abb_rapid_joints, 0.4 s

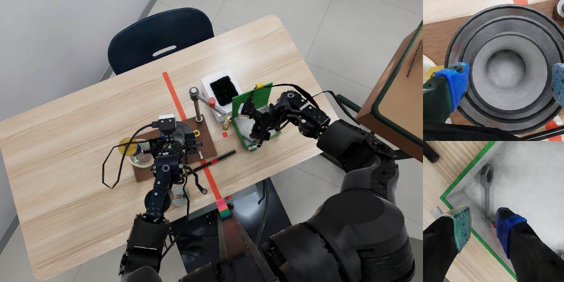R joints 23 48 -45 71 59 35 -58, 242 -201 59, -3 36 -93, 67 -68 -28, 18. L joints -17 -15 40 94 -19 23 61, 324 46 119, 54 -16 -82, -28 -96 0, 63. Camera 144 1 770, 18 -8 -98, -41 -91 0
T_ROB_R: MoveAbsJ [23.4,48.2,-45.1,70.6,58.9,35.0,-57.6], vmax, fine, tool0;
T_ROB_R: g_MoveTo 18.1;
T_ROB_L: MoveAbsJ [-16.7,-15.1,40.1,93.9,-19.3,23.2,60.9], vmax, fine, tool0;
T_ROB_L: g_MoveTo 63.5;

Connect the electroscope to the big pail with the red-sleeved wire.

T_ROB_R: MoveAbsJ [23.6,44.2,-46.3,65.5,54.9,36.1,-53.8], vmax, fine, tool0;
T_ROB_L: MoveAbsJ [-16.5,-15.1,40.1,93.9,-19.3,23.2,61.2], vmax, fine, tool0;
T_ROB_L: g_MoveTo 76.7;
